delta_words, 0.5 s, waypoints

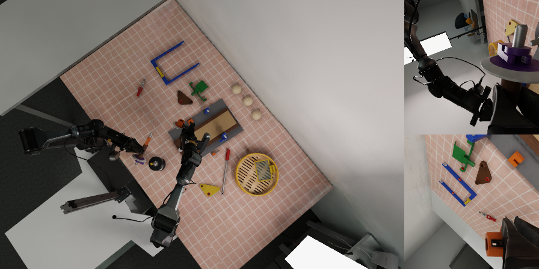R -76 1184 205, -18 70 69, -37 60 -71, 7. L -274 1176 96, 88 15 -45, 2 94 35, 20. Camera 1400, 0 99 14, 100 0 0

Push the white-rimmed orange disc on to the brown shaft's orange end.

R left 63 up 21 near 6 tipnear 1 ccw 2 tipleft 15 close 7 L left 3 down 6 near 7 tipaway 2 cw 2 tipright 1 close 20
